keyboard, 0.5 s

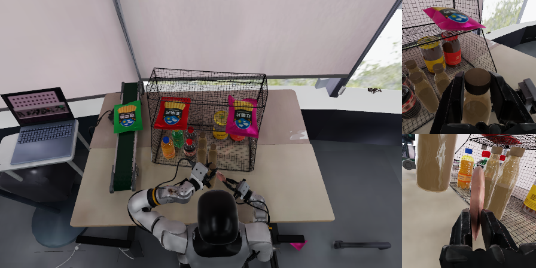R 98 1045 434, -82 2 57, 56 -17 81, 10. L 39 880 425, 66 19 73, 74 0 -67, 26. Camera 1129, -1 83 55, 100 1 0

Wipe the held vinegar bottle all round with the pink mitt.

R> a10 r47 w6 i4 q13 l2 x10 L> a2 r1 s12 e21 l1 x26
